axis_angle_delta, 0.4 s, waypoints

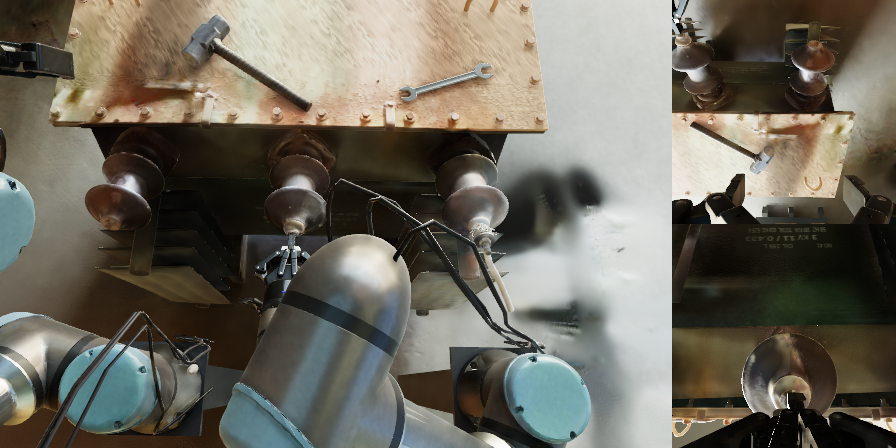R 270 78 -14, 90 -1 -44, 1 100 0, 0. L 371 368 381, 48 -1 -88, 0 100 0, 88. Camera 11 -3 883, 32 0 -95, 2 -100 1

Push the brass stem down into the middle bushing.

right position: 0.8 -0.1 -0.4; rotation: -0.29 0.87 -0.39 0.9; gripper: 0.0
